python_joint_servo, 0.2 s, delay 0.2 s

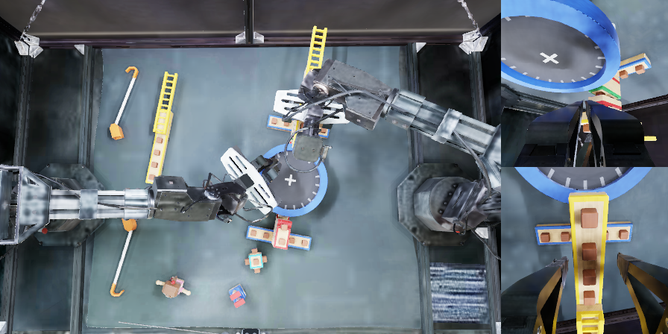R joints -31 8 7 6 74 -111, 184 -118 130, -7 4 -100, 18 98 3, 46. L joints 1 15 14 44 32 109, 88 -57 121, 38 -55 -75, 79 62 -5, 0. Camera 0 -7 853, 11 1 -99, 0 -100 -1
right.servo_j([-0.543, 0.134, 0.126, 0.097, 1.284, -1.943])
right.gripper.move(0.046)
left.servo_j([0.014, 0.261, 0.242, 0.765, 0.565, 1.900])
left.gripper.move(0.000)

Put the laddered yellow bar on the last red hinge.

right.servo_j([-0.553, 0.150, 0.135, 0.099, 1.284, -1.952])
right.gripper.move(0.047)
